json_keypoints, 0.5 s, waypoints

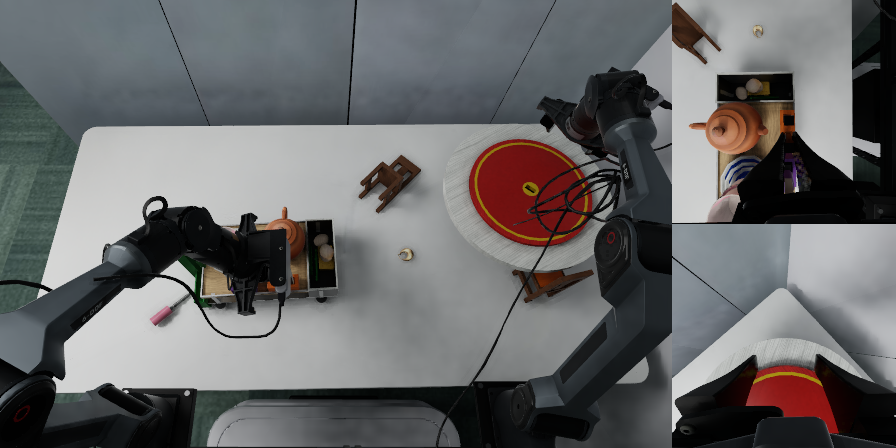R 480 -453 179, 32 -29 -90, -65 -76 1, 75. L 223 111 142, 2 -41 -91, -100 -4 0, 10. Camera 2 12 837, 41 -2 -91, -1 -100 1
{"right": {"points": [441.9, -418.6, 287.5, 511.0, -417.1, 178.5, 449.0, -488.6, 179.4]}, "left": {"points": [220.6, 160.1, 251.9, 207.5, 110.6, 142.3, 237.7, 111.9, 142.3]}}

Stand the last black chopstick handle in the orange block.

{"right": {"points": [441.9, -417.7, 287.6, 511.5, -415.9, 178.7, 448.5, -488.3, 179.5]}, "left": {"points": [220.9, 160.6, 253.7, 201.7, 110.4, 144.4, 243.5, 112.2, 144.2]}}
